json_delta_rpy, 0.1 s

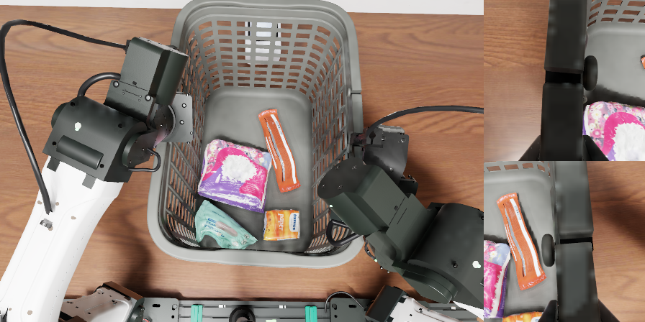R 204 -135 338, 68 -2 -73, -5 -100 -3, 17. L 306 147 330, 56 -5 -83, -3 -100 5, 19. Camera 17 41 898, 34 -1 -94, 1 -100 2

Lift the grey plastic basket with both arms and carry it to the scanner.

{"right": {"position": {"x": 0.0, "y": -1.7, "z": -10.6}, "rotation": {"roll": 0.2, "pitch": 0.1, "yaw": 0.0}, "grip": 0.00}, "left": {"position": {"x": -0.2, "y": -0.8, "z": -11.6}, "rotation": {"roll": 0.0, "pitch": 0.2, "yaw": 0.1}, "grip": 0.00}}
